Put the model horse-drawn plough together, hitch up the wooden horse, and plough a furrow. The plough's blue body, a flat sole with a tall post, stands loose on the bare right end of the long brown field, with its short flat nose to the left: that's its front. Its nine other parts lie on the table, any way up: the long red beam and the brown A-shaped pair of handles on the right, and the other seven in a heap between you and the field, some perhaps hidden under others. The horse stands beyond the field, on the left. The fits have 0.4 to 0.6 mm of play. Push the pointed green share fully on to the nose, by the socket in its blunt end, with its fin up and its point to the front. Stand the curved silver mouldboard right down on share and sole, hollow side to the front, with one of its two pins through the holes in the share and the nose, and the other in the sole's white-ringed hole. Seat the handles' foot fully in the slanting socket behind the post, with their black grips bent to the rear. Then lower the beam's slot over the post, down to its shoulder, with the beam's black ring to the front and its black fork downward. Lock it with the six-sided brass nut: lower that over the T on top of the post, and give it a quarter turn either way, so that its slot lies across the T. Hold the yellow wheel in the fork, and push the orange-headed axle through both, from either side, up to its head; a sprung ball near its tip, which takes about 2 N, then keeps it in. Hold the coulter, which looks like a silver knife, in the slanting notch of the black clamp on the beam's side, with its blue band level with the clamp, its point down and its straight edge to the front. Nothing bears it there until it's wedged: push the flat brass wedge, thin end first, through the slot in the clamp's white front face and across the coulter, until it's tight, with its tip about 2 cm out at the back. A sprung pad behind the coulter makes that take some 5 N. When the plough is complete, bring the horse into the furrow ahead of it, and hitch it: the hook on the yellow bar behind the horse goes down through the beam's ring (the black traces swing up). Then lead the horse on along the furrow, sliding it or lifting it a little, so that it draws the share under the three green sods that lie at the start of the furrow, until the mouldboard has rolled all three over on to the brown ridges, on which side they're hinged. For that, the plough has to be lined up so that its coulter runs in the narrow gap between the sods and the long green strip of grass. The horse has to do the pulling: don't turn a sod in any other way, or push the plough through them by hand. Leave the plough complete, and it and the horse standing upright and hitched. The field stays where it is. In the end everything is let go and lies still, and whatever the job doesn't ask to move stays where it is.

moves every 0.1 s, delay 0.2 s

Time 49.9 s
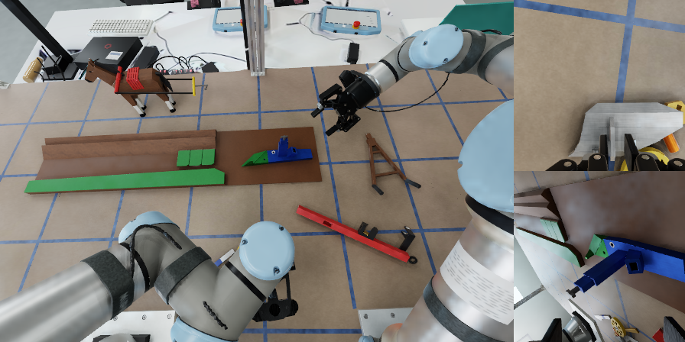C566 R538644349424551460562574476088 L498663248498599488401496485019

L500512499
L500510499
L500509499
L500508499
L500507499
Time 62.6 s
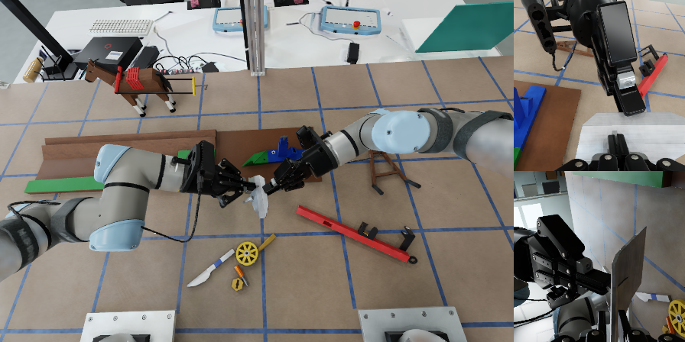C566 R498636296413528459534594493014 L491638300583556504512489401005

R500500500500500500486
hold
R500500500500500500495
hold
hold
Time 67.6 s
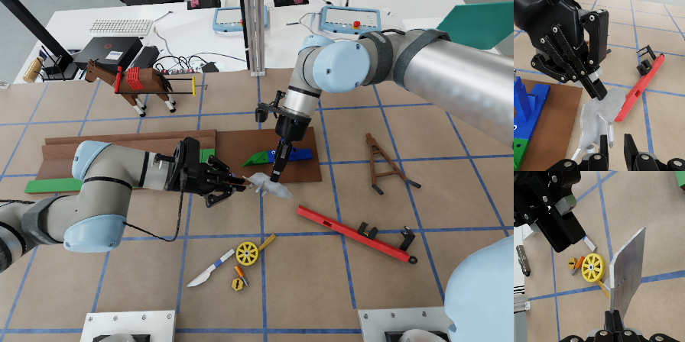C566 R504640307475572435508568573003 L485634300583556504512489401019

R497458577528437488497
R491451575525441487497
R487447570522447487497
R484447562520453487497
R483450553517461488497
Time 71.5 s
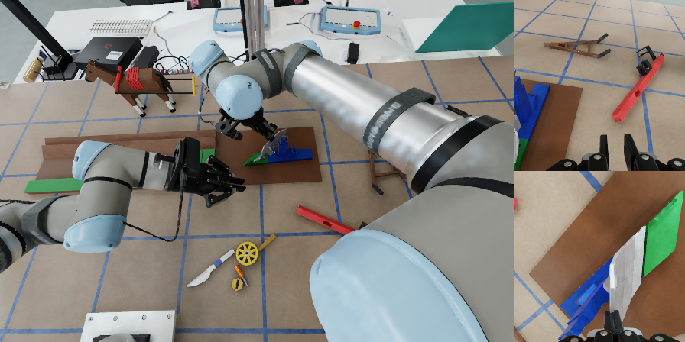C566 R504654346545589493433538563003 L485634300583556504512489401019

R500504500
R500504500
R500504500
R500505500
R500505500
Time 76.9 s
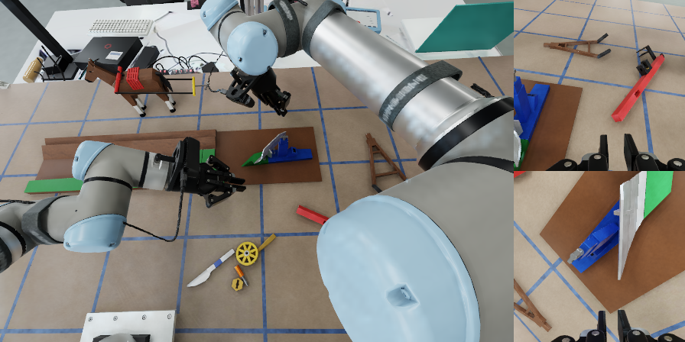C566 R513639360544590493434538565014 L485634300583556504512489401019

R581523511511541516500
R596526508514549519500
R608527504516555521500
R616527497517560523500
R620525489518563525500
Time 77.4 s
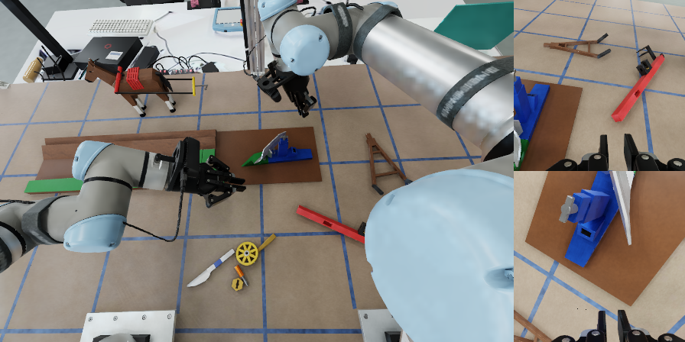C566 R533646363528595489456523587014 L485634300583556504512489401019

R621523480519566526500
R618519471520566527500
R612514463520566527500
R604509456520564526500
R593505450519561525500
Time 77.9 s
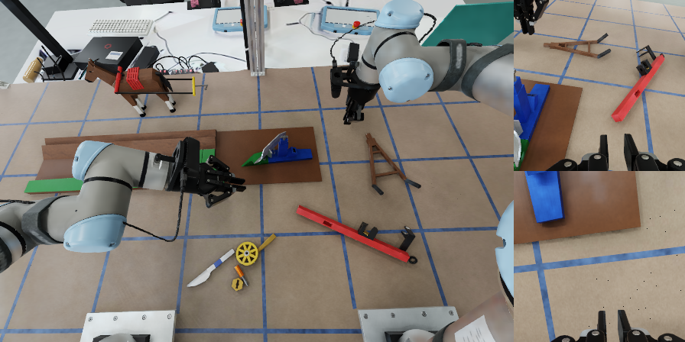C566 R569654360498600499517501599014 L485634300583556504512489401019

R581501447519556524500
R568498447518551522500
R555495450517544520500
R542494455515537517500
R531493462512530514500
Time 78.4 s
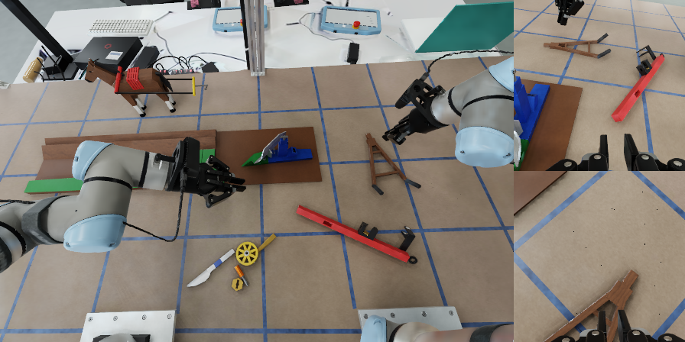C566 R597656346481595526572495570014 L485634300583556504512489401019

R520494472509521510500
R512496482506513507500
R506497489503508504500
R502498494502504502500
R500498497
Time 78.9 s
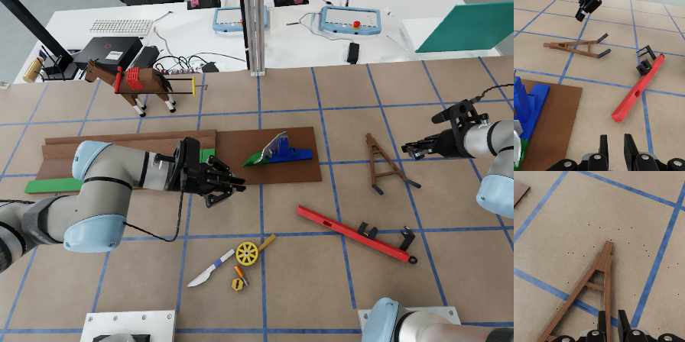C566 R606654336478588542589499546014 L485634300583556504512489401019

R499499499
hold
R499509500
R500530501
R500550500
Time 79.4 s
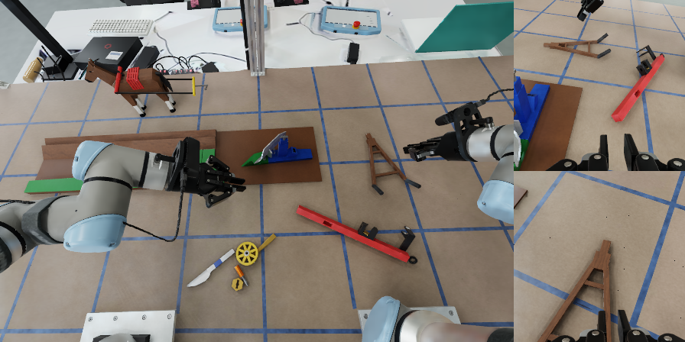C566 R607654335478587545590500543014 L485634300583556504512489401019

R499556500
R499545499
R499531499
R499518499
R499509499
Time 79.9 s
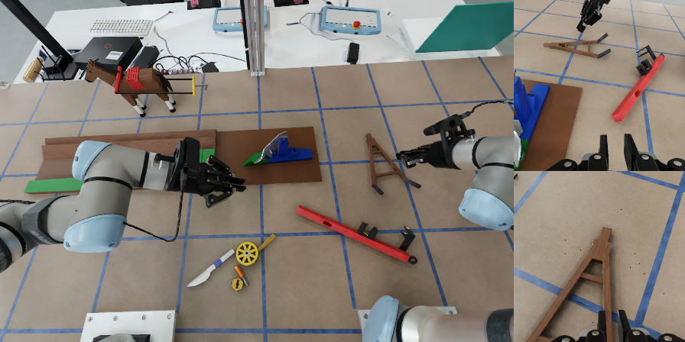C566 R607665335479587545590500543014 L485634300583556504512489401019

R499505500
R499503500
R499502500
hold
hold
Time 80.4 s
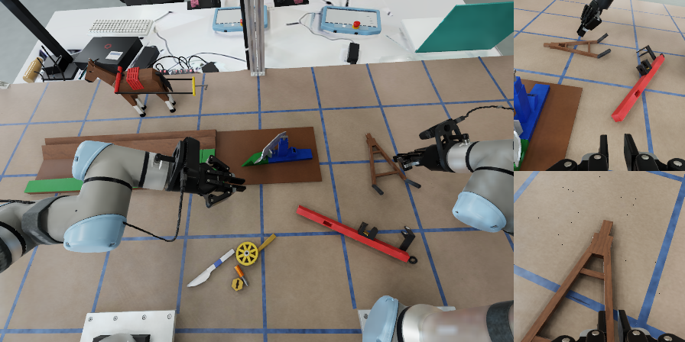C566 R607669335479587545590500543014 L485634300583556504512489401019

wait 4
R500502502500500500508
R499505504500500500509
R498508505500500500509
R498510505500500500509
R498511505
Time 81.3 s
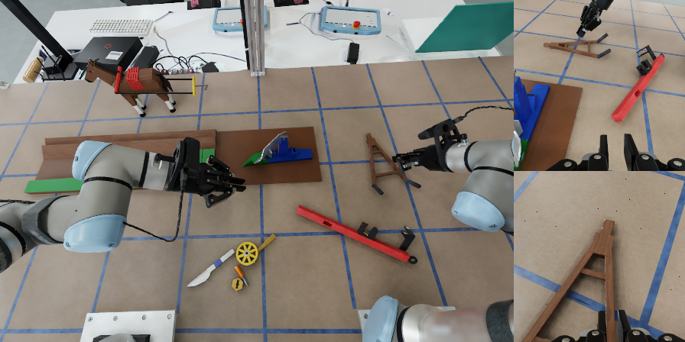C566 R606669335478587545590500543017 L485634300583556504512489401019

R498510505
R498509505
R498508504
R498507504
R499506503
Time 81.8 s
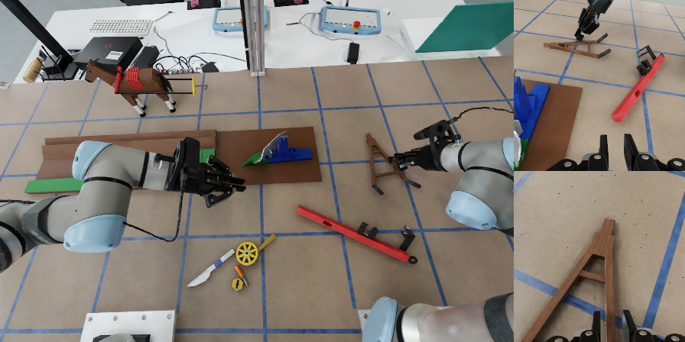C566 R606672337478587544590500543023 L485634300583556504512489401019

R499506503
R499506503
R499505502
R499505502
R499505502
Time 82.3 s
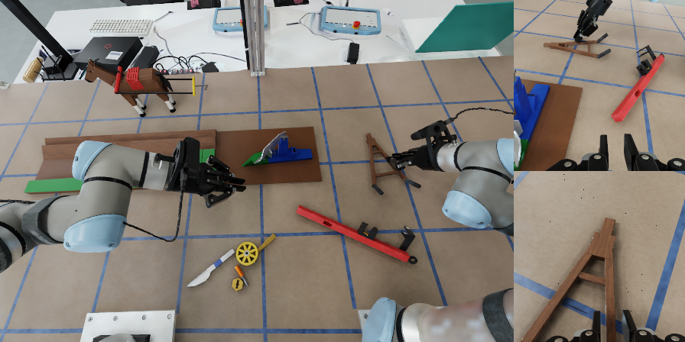C566 R605674338478587544590500543023 L485634300583556504512489401019

R499504502
R499504502
R499504502
R499504502
R499504502
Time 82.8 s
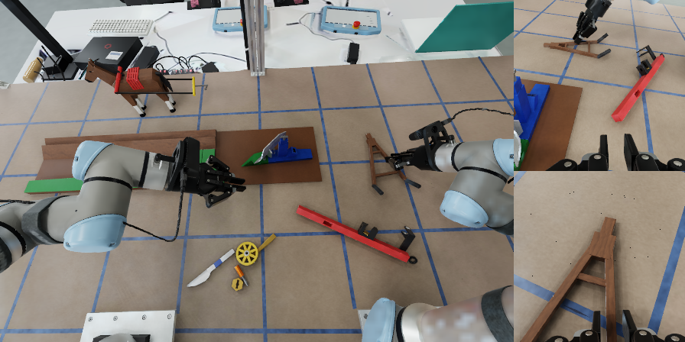C566 R605675338478587544590500543023 L485634300583556504512489401019

R499504502
R499504502
R499504502
R499504502
R499503501
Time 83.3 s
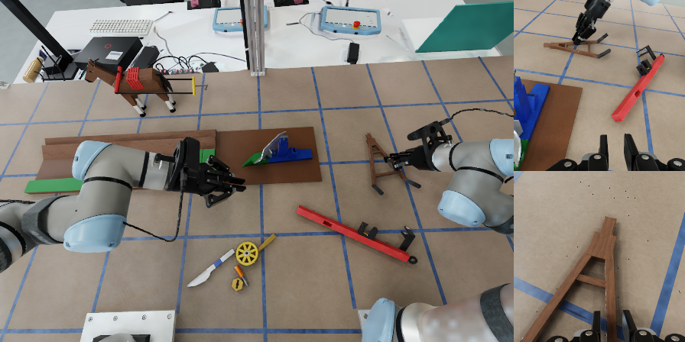C566 R605676339478587544590500543023 L485634300583556504512489401019

R500502501
hold
hold
hold
R500500500500500500477
R500500500500500500477
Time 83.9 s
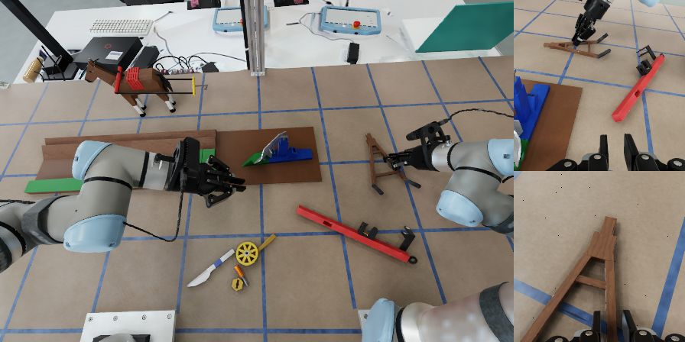C566 R605677339478587544590500543023 L485634300583556504512489401019

R500500500500500500477
hold
R500500500500500500488
R500500500500500500491
R500500500500500500491
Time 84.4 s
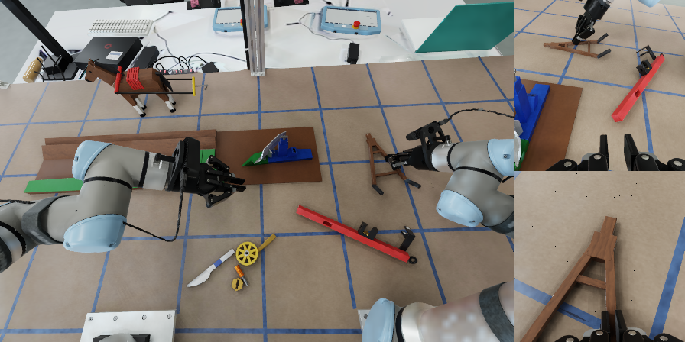C566 R605677339478587544590500543009 L485634300583556504512489401019

R500500500500500500491
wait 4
R500485500
R500470500
R489455495499502501491
R479444490497503502491
R465442483495506504491
R453444477492507506491
R460459480493506505491
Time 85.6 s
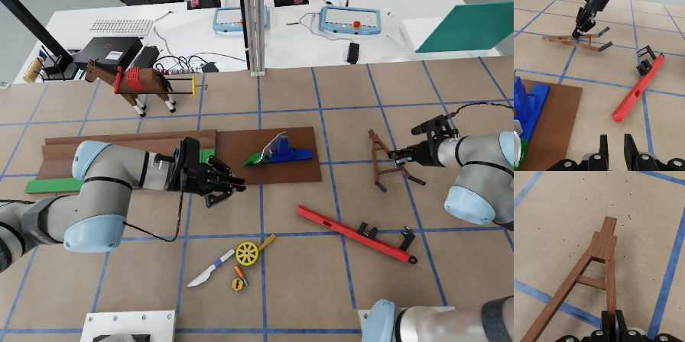C566 R603668338478587544591501542009 L485634300583556504512489401019

R471473485495504503491
R483485490497503502491
R491492494
R495496497
R497498498
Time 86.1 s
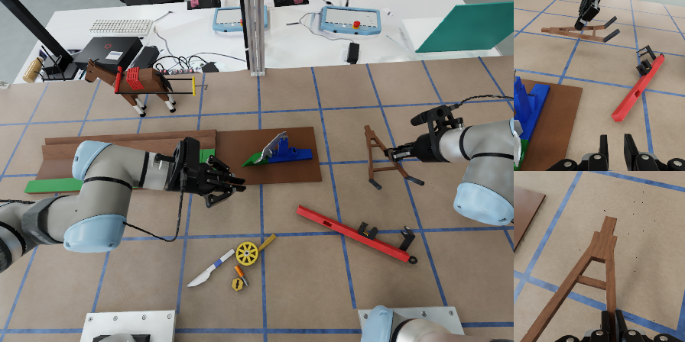C566 R593657334477589540593508537009 L485634300583556504512489401019

hold
hold
hold
hold
hold
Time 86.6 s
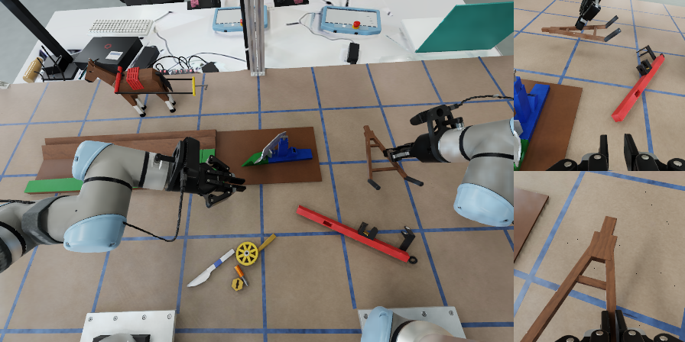C566 R592656333477589540593508536009 L485634300583556504512489401019

L505495505498500501500
L516482516495501502500
L534464530491501504500
L554446540487501505500
L570432543485501506500
L576428539485500507500
L567438529487500506500
L549456518491500504500
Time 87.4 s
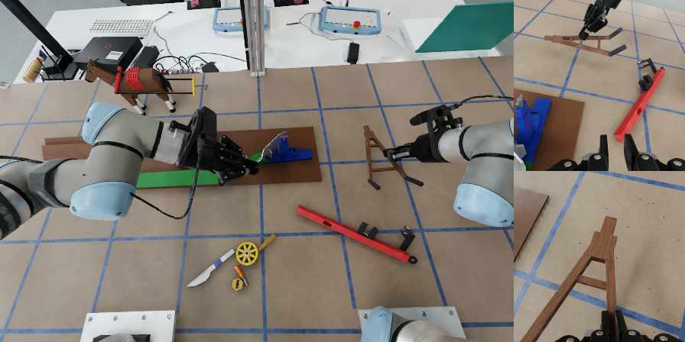C566 R592656333477589540593508536009 L496623309581559498512480403019

L531473509494500503500
L517486504497500501500
L508493502
L504497501
L502499500
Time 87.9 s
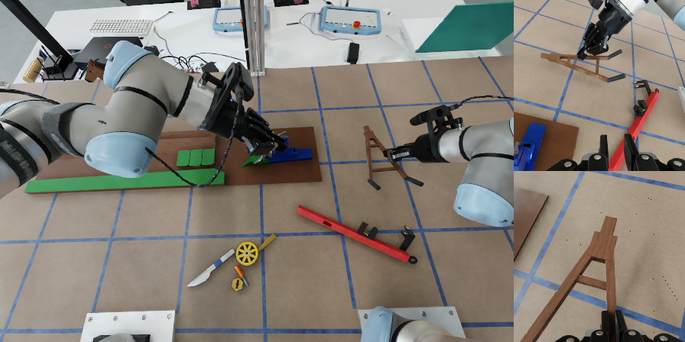C566 R592656333477589540593508536009 L509610314578562492513471405019

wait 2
R499499500
R494498499499502503491
R486497497497505507491
R477494494494508511491
R467492492491512516491
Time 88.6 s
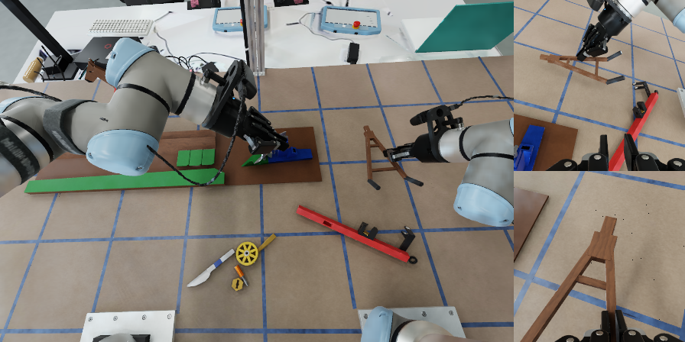C566 R591656333476589540593509536009 L510609314578562492513471405019

R457488488488516520491
R449485485484519524491
R441481482481522527491
R436477478477525529491
R431474475473527531491
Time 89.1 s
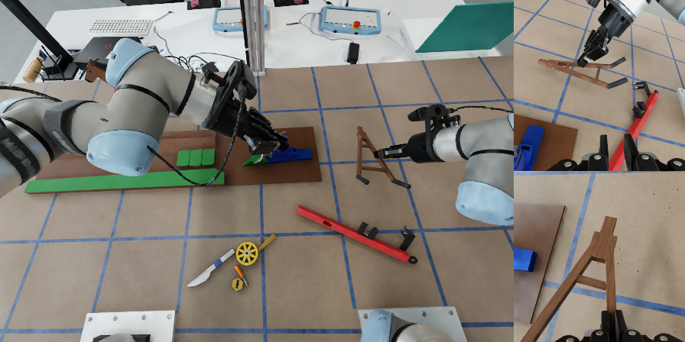C566 R581653330466587535594528521009 L510610314578562492513471405019

R428470472470529531491
R426466469466530532491
R426462466463530531491
R427459464461530530491
R429457463459530529491
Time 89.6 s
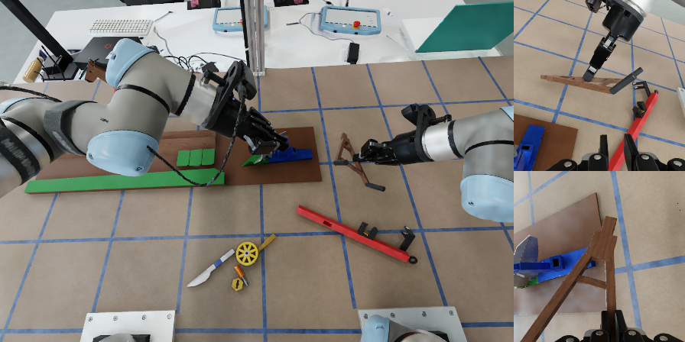C566 R561645323447581523580557483009 L510610314578562492513471405019

R432456463458529527491
R436455463458527525491
R441456464458525522491
R446457466460523520491
R452460468462521517491
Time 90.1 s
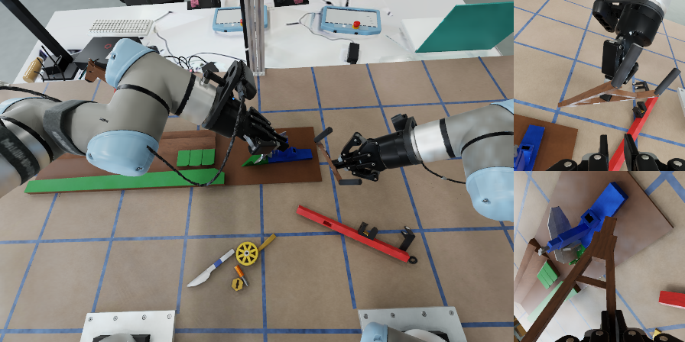C566 R540633312429570510550560437009 L510610314578562492513471405019

R458464472466518514491
R465469476470515512491
R473475481476512509491
R480481486482508507491
R488488491489505504491
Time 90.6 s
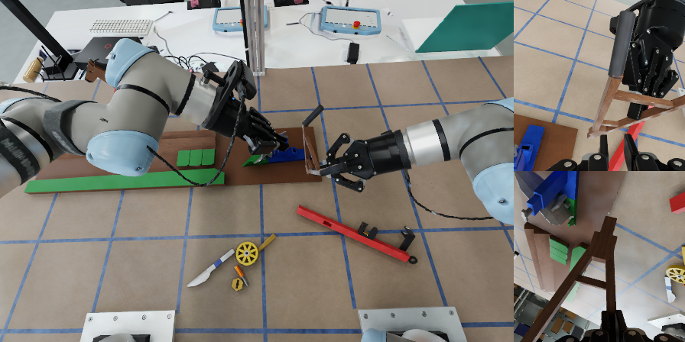C566 R527622304419559502526539412009 L510610314578562492513471405019

R493493495494503502491
R496496497497501501491
R498498498
R499499499
hold
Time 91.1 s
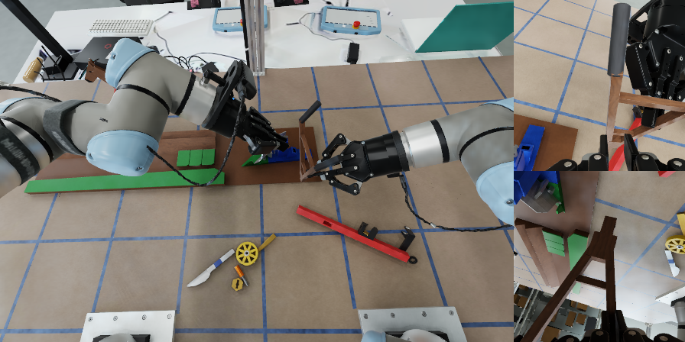C566 R522618300416555500518526405009 L510610314578562492513471405019

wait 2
L503502500
L506505500
L509507499
L512510499
L513511498
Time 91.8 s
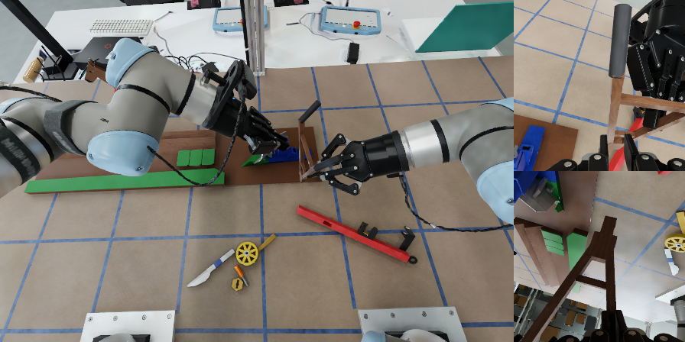C566 R522618300416555499518526405009 L511610315578562492513471405019

L513512498
L512511498
L511511498
L510510498
L509509498
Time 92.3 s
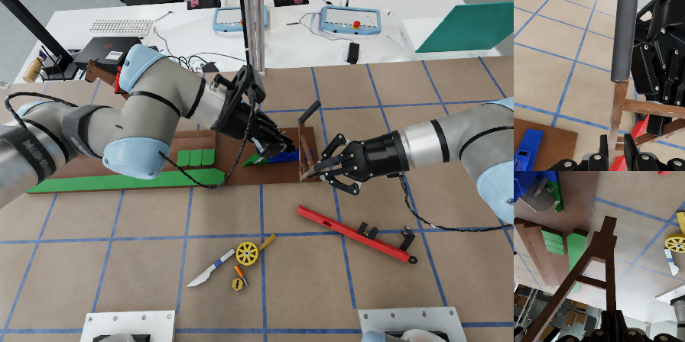C566 R522618300416555499518526405009 L514612314578562492513471405019

L508508498
L507508498
L507507498
L506507498
L506507498
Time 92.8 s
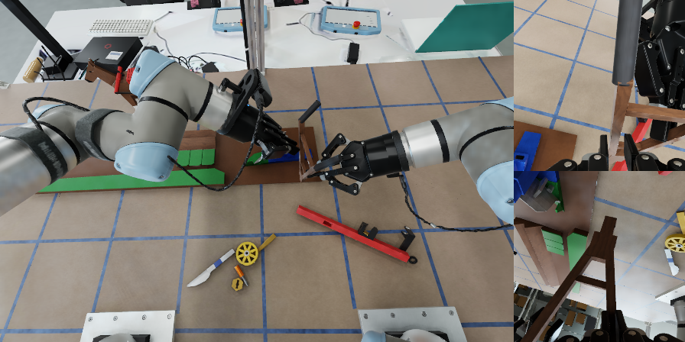C566 R522618300416555499518526405009 L517614314578562492513471405019

L505506498
L505506498
L504505498
L504505498
L504505498
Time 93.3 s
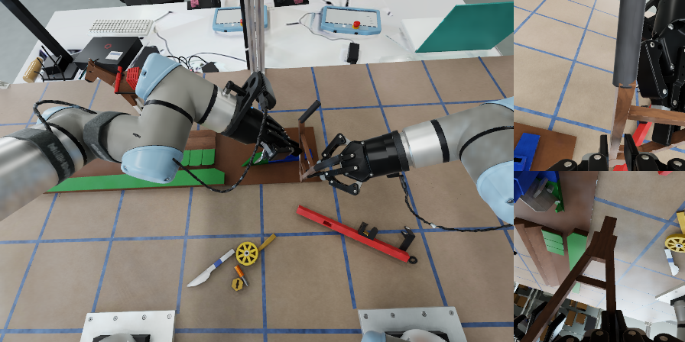C566 R522618300416555499518526405009 L518615314578562492513471405019

L504505498
L504505498
L504505498
L504505499
L504505499
